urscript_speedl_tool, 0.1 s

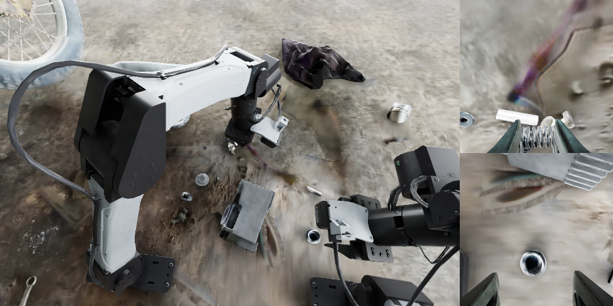R 176 452 51, -50 87 5, 8 -2 100, 54. L 10 512 303, -1 100 -1, -35 -1 -93, 25. Camera 562, -5 89 45, 100 5 0

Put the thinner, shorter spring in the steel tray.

speedl(in_tool([0.000, 0.000, 0.000, 0.00, 0.00, 0.00]), a=5) # right
rq_move(115) # right
speedl(in_tool([-0.003, 0.015, 0.062, -0.12, -0.06, 0.00]), a=5) # left
rq_move(217) # left
